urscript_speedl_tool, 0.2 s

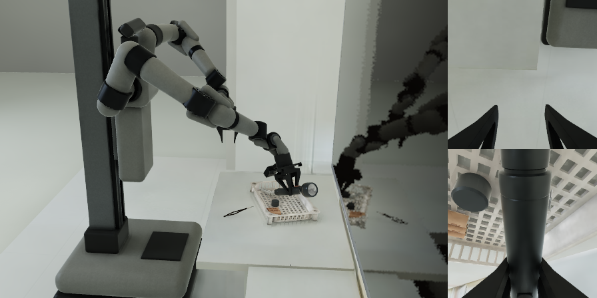R 238 767 1668, 27 87 -41, 82 0 57, 22. L 18 685 1980, -1 100 -1, -100 -1 5, 45. Camera 828, 0 34 94, 100 0 0

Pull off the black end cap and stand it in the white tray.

speedl(in_tool([0.000, 0.026, -0.005, 0.00, -0.05, -0.01]), a=5) # right
rq_move(206) # right
speedl(in_tool([-0.040, 0.033, -0.008, -0.01, -0.05, 0.07]), a=5) # left
rq_move(126) # left
